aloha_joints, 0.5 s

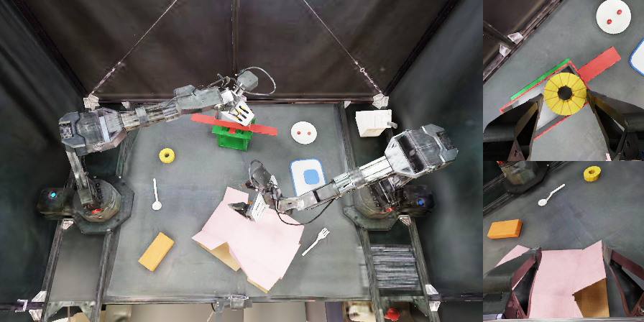R joints 15 1 36 -95 31 131, -17 3 147, 28 82 -49, 86 -45 -25, 73. L joints 22 18 -12 16 60 -31, 246 -13 199, 36 -33 -87, -68 -73 -1, 54. Camera -308 4 1033, 42 -2 -91, -2 -100 1
[0.392, 0.307, -0.213, 0.282, 1.042, -0.533, 0.74, 0.268, 0.014, 0.632, -1.666, 0.534, 2.280, 1.00]

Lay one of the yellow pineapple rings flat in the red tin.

[0.392, 0.305, -0.210, 0.287, 1.037, -0.539, 0.18, 0.268, 0.014, 0.632, -1.666, 0.534, 2.280, 1.00]
